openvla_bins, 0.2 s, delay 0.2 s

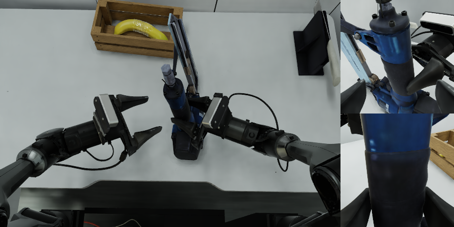R 29 -7 803, -88 -32 35, 43 -84 33, 53. L -48 3 744, 89 -29 34, 41 84 -36, 77. Camera 920, 1 -30 -95

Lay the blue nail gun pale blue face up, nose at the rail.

128 128 128 128 128 128 32 128 128 128 128 128 128 198
